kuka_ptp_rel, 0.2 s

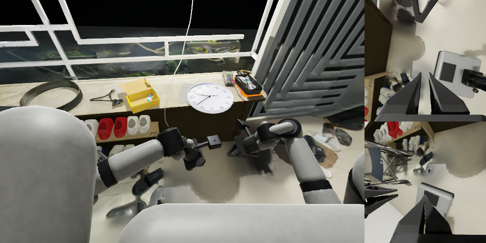R joints 8 26 5 -119 74 89 19, 425 -143 125, 16 53 -83, 18 -85 -50, 0. L joints -15 38 -54 -127 -5 61 -35, 386 -22 123, 11 -46 -88, -97 -23 0, 16. Torso joints 489. Base. Camera 66 61 684, 69 -2 -72, 0 -100 2

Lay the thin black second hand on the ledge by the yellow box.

L: GRIP(17.0)
SET_base({forward 5.8, left 0.1, turn_left -0.03})
